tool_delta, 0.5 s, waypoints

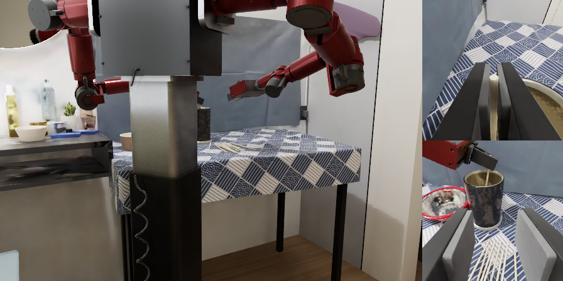R 96 73 1441, -60 34 72, 77 0 64, 30. L -53 103 1619, 75 41 52, 57 0 -82, 4. Camera 295, 0 18 98, 100 0 0

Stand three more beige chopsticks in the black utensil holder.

R500500500500500500499 L499500501500500500518
